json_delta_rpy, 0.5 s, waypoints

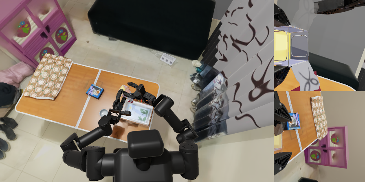R 519 104 264, 54 78 -32, 82 -57 -1, 68. L 519 127 160, 94 -32 -10, -18 -25 -95, 80. Camera 32 32 1317, 39 -1 -92, -1 -100 1

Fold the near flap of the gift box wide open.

{"right": {"position": {"x": -13.7, "y": -20.4, "z": 5.3}, "rotation": {"roll": 0.1, "pitch": 0.1, "yaw": 0.1}, "grip": 0.65}, "left": {"position": {"x": -0.6, "y": 0.8, "z": 0.3}, "rotation": {"roll": -0.1, "pitch": 0.0, "yaw": -0.2}, "grip": 0.36}}
